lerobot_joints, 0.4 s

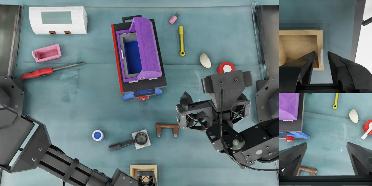R joints 26 -3 22 -42 87 113, 0 -148 209, 70 13 -71, 18 -98 0, 64. L joints -29 46 -33 0 76 -29, -258 -14 39, 1 1 -100, -100 -1 -1, 20. Camera -155 2 783, 26 0 -97, 1 -100 0
{"right_j1.pos": 25.5, "right_j2.pos": -2.5, "right_j3.pos": 21.8, "right_j4.pos": -42.2, "right_j5.pos": 86.8, "right_j6.pos": 112.7, "right_grip.pos": 99, "left_j1.pos": -28.8, "left_j2.pos": 46.2, "left_j3.pos": -32.9, "left_j4.pos": -0.4, "left_j5.pos": 76.1, "left_j6.pos": -28.9, "left_grip.pos": 30}

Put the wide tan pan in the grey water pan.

{"right_j1.pos": 25.5, "right_j2.pos": -2.5, "right_j3.pos": 21.8, "right_j4.pos": -42.2, "right_j5.pos": 86.8, "right_j6.pos": 112.7, "right_grip.pos": 100, "left_j1.pos": -28.9, "left_j2.pos": 45.3, "left_j3.pos": -33.1, "left_j4.pos": -0.4, "left_j5.pos": 76.2, "left_j6.pos": -29.0, "left_grip.pos": 32}
